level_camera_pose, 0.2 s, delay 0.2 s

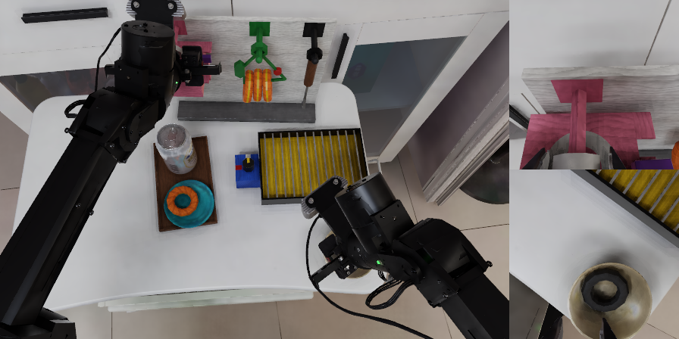R 138 628 129, -15 96 24, 82 -2 57, 25. L -133 523 417, 2 54 84, 100 0 -2, 41. Camera 761, 0 93 38, 100 0 0
R534657282485596524582498557025 L467631354502554584600500498041

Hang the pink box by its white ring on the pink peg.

R534657282485596524582498557026 L466624343502554584600500498042
